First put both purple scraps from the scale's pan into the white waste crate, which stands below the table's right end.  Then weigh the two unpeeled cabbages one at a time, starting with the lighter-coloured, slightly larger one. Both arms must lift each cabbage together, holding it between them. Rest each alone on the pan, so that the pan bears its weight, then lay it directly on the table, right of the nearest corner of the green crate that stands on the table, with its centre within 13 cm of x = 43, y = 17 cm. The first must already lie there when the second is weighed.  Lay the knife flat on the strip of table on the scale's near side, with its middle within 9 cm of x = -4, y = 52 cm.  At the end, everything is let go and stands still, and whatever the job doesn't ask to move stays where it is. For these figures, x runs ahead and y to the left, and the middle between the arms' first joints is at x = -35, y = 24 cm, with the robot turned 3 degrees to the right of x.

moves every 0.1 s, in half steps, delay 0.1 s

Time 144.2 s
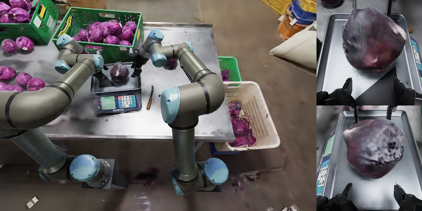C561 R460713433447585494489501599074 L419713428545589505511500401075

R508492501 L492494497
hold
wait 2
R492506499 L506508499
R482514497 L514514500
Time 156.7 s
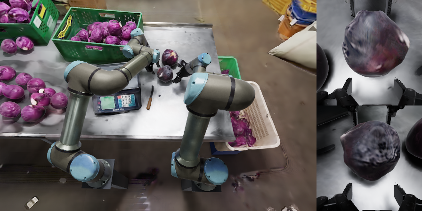C561 R533743444453585525548500588074 L498744462540589478451500413075

R515490492 L485482508
R507498495 L491490505
R503506496 L496496501
R503506496 L496498501
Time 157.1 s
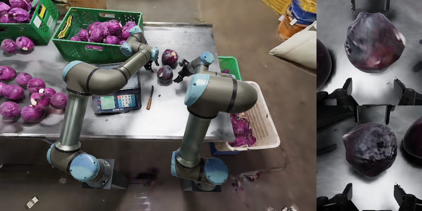C561 R535740443453585525548500588074 L497742463540589478451500413075

R503506496 L496498501
R502504498
hold
hold
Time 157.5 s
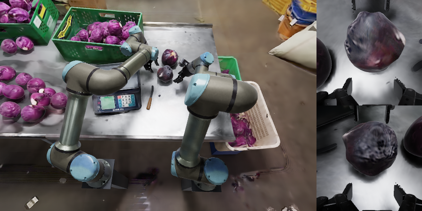C561 R535741443453585525548500588074 L496742463540589478452500413075

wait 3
L488478496
L456422486
L410344463
L368280433
L341244399
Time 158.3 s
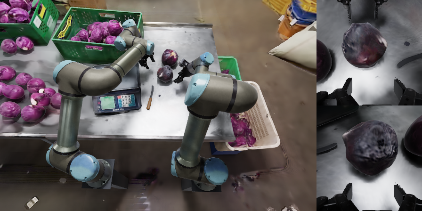C561 R535741443453585525548501588074 L486724459540589478452500412075

L394330424
L390334404
L382332378
L394352390
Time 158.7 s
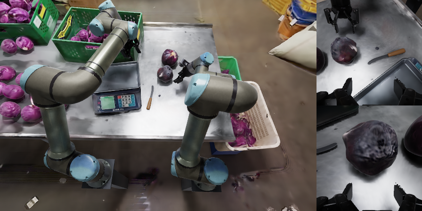C561 R535741443453585525548501588074 L463688442540589478452500412075

L414380395
L429406401
L428402397
L468460453
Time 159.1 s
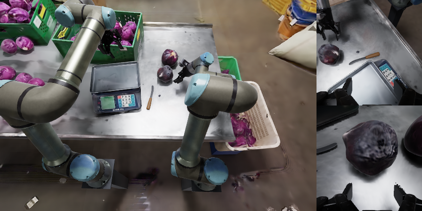C561 R535741443453585525548501588074 L446664422540589479452501412075

L491494489
hold
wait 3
R495494489503496496500
R484482457507482491500
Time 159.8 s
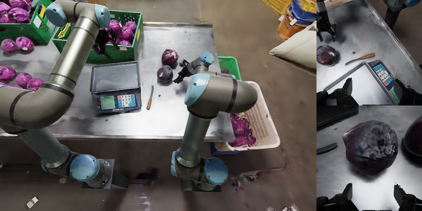C561 R535741443454585525548501588074 L444661418540589479452501413075

R469466419512464486500
R459458391513452482500
R462464394513452482500
R473476421510464487500
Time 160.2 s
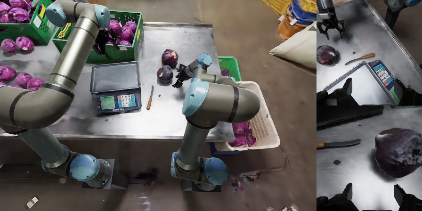C561 R530736428456588520528492596074 L444661418540589478452501413075

R487488464505482495500
R495494491
hold
hold
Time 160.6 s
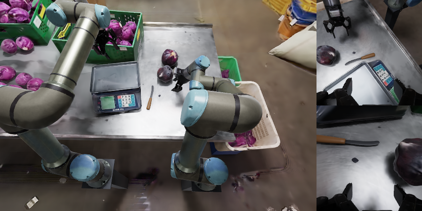C561 R528734421458589518516488598074 L444661418540589478452501413075

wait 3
R496500499502496498500
R485502494505488495500
R471506488507472491500
R456508482512458486500
R445512476515444482500
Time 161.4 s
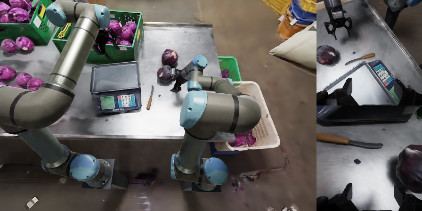C561 R524734420459590516505484599074 L444661418540589478452501413075

R433514470517434478500
R428514466517424478500
R426514463519420476500
R427514459519416476500
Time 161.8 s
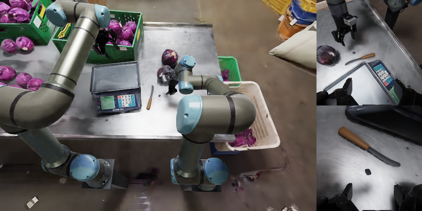C561 R512736415466593511462476589074 L444661418540589478452501413075

R427512457517418478500
R431510458515418480500
R437508461515424482500
R445508464512432484500
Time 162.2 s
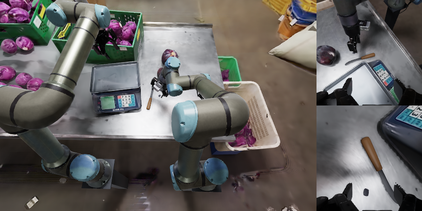C561 R499738407474597506420476555074 L444661418540589478452501413075

R454506469510444485500
R467506475508458489500
R480504483505474493500
R491504493500488498500
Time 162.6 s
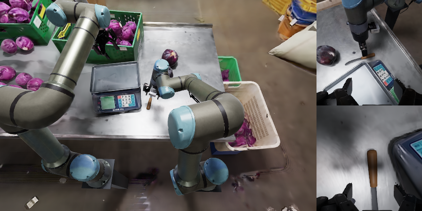C561 R491738402481598504405481524074 L444661418540589478452501413075

R498502498
hold
hold
hold
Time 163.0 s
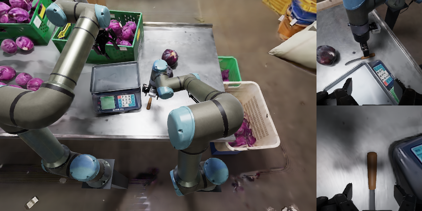C561 R491739401481598504404481520074 L444661418540589478452501413075

hold
R498512500500500500464
R496522501500498500464
R492530501500498500466
R492530501500498500484
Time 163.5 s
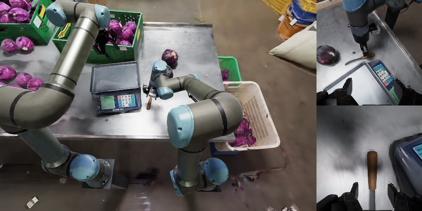C561 R490741402481598504404481520046 L444661418540589478452501413075

R492530499
R492530499500498500500
R492530499
R492530499
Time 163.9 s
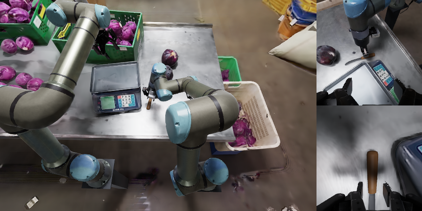C561 R489746402481598504404481519038 L444661418540589478452501413075

R494530499500498500500
R494530499
R496520497
R496514497
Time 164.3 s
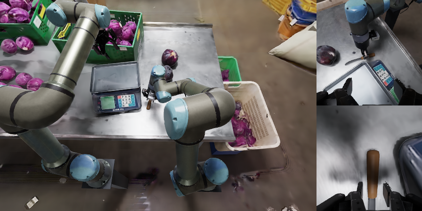C561 R488751403481598504404481518038 L444661418540589478452501413075

R496512497
R496514497
R496514497
R496508497500500500462
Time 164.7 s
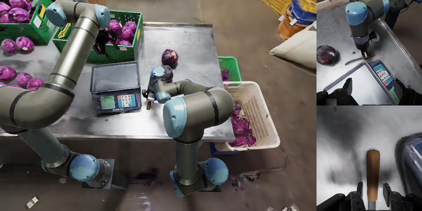C561 R488753403481598504404481518038 L444661418540589478452501413075

R498506498500500500462
R498502498500500500464
R501502496498500500480
R501502496498500500480
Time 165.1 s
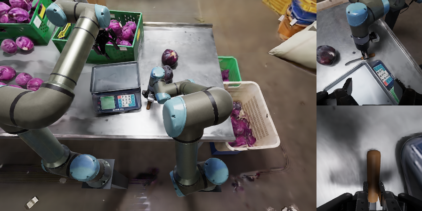C561 R487753403481598504404481518020 L444661418540589478452501413075

R501502496498500500480
hold
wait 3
R502490498
R504478499
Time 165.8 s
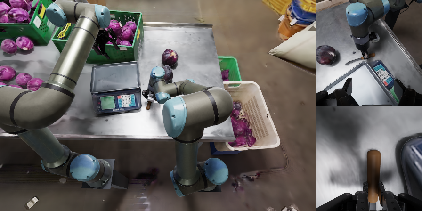C561 R487753402481598503404481518020 L444661418540589478452501413075

R506468499
R506464503
R506464503
R506462503
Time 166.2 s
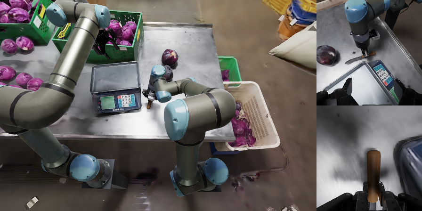C561 R488749402481598503403481518020 L444661418540589478452501413075

R503474505
R501486504
R499496504
R500496502
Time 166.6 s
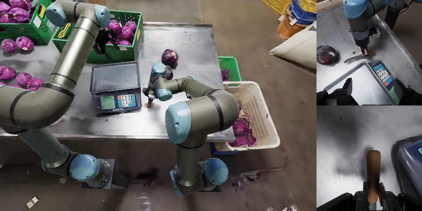C561 R489745402481598503403481518020 L444661418540589478452501413075

R500496502
R500496502
R500498502
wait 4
R501482490500494498490
R508434461502484498490
R518378418503468496490
R526342376501458496490
R532342357501454496490
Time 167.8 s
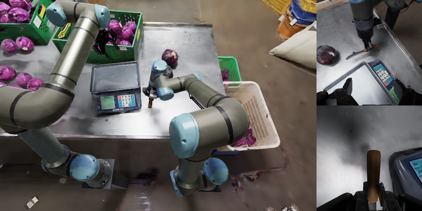C561 R491731393482598502402482506020 L444661418540589478452501413075

R532366361501460496490
R524414398500472498490
R511464449498486498490
R504494486
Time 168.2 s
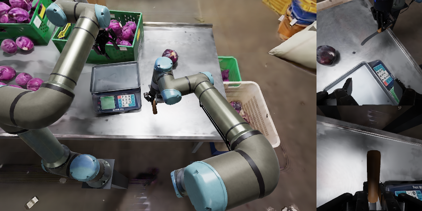C561 R496709372484599499403484484020 L444661418540589478452501413075

R500504498
hold
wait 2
R494504501500496500490
R477510505500484500490
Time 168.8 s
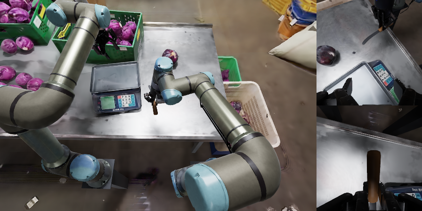C561 R496708371484599498403484483020 L444661418540589478452501413075

R452518509500466500490
R423528513500448498490
R399540512500434498490
R380552509500422498490
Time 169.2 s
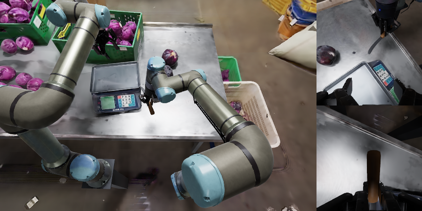C561 R486712372486599494409485461020 L444661418540589478452501413075

R367566501498414500490
R356578490498410500490
R352590477498408500490
R353596465498410502490
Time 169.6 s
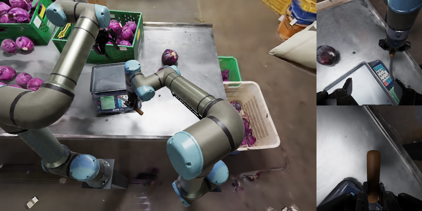C561 R462724372491599487442484420020 L444661418540589478452501413075

R363596456496416501490
R378592450496426501490
R398582451496438501490
R425566459498452502490
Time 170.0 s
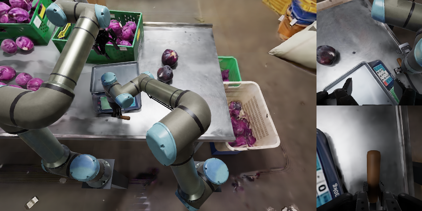C561 R438741364499598482489482402020 L444661418540589478452501413075

R453542473498468502490
R480520487500486500490
R494506497
hold
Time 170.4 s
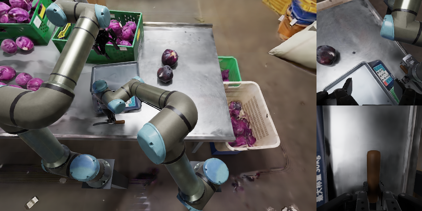C561 R431749359501598481507481402020 L444661418540589478452501413075

hold
hold
R498510498
R499522494
R501524494
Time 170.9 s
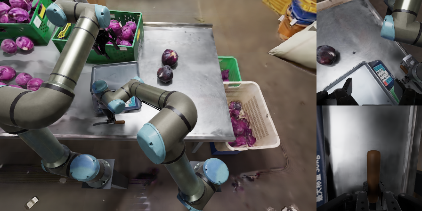C561 R430749359501598481507481402020 L444661418540589478452501413075

R503520494
R500512498
R500512498
R500508498500500500530
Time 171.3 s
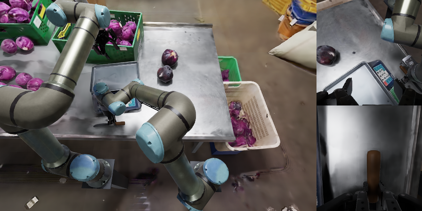C561 R430753359501598481507481402020 L444661418540589478452501413075

R502504498500500500530
R502502498500500500530
R502500498500500500520
R500500498500500500506
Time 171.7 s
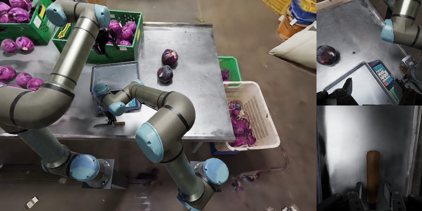C561 R430753359501598481507481402047 L444661418540589478452501413075

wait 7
R500490500
R500480500
R500472502500500500506
R500470502500500500506
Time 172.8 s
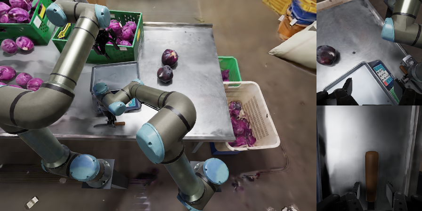C561 R431751358502598481507481402050 L444661418540589478452501413075

R500470502500500500514
R500472502500500500509
R500472502500500500516
R500472502500500500508
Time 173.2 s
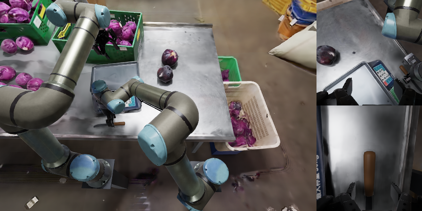C561 R431746358502598481507481402065 L444661418540589478452501413075

R500470502500500500515
R500472502500500502508
R500472502500500502515
R500472502500500500508
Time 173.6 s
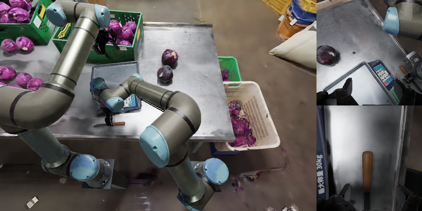C561 R430741358501598481507481402080 L444661418540589478452501413075

R500482502500500500507
R500492502
hold
hold
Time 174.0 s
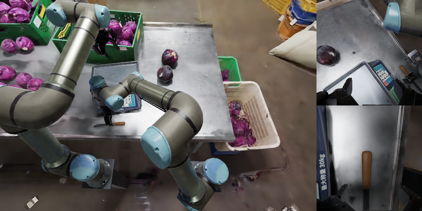C561 R430738358501598481507481402088 L444661418540589478452501413075

hold
hold
hold
hold
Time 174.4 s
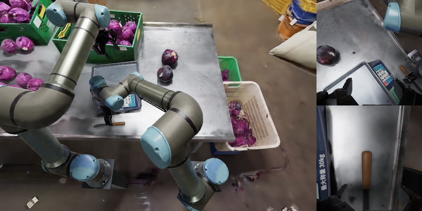C561 R430738358501598481507481402088 L444661418540589478452501413075

hold
hold
hold
hold
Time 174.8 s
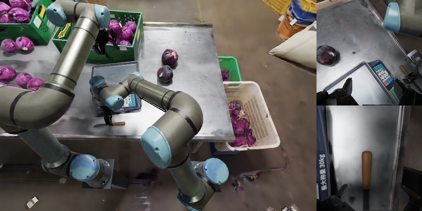C561 R430738358501598481507481402088 L444661418540589478452501413075

hold
hold
hold
hold
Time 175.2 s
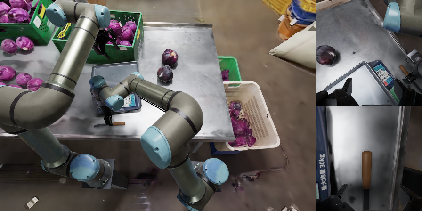C561 R430738358501598481507481402088 L444661418540589478452501413075

done
